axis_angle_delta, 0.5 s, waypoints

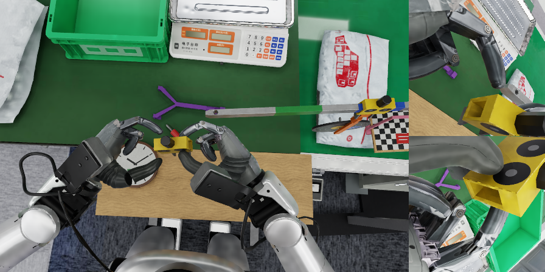R 304 22 360, -5 97 -22, 100 5 0, 19, tips 64 141 100, 66 141 131, 26 100 80, 22 99 84, 8 124 87. L 298 66 360, 12 -99 -13, -99 -12 0, 40, tips 42 -128 120, 24 -145 149, -11 -109 87, -17 -112 85, -26 -133 88. Camera 209 -22 908, 20 2 -98, 9 -100 0

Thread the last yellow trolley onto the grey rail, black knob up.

right rotation: -0.80 -0.56 0.20 0.1; gripper: 0.0; thumb: 0.0 0.0 0.0; index: 0.0 0.0 0.0; ring: 0.0 0.0 0.0
left position: 0.2 -1.2 -0.3; rotation: 0.74 0.66 -0.13 0.4; gripper: 3.9
